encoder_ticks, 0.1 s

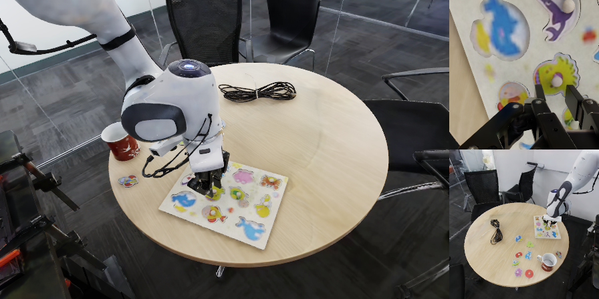R joints -6 56 -8 -112 21 166 45, 524 -156 42, -3 0 -100, 97 22 -3, 30. Camera 341 -493 589, 39 56 -73, 75 -65 -9
1982,2689,1961,771,2287,3942,2565,30

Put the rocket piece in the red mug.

1996,2645,1962,723,2265,3955,2516,30
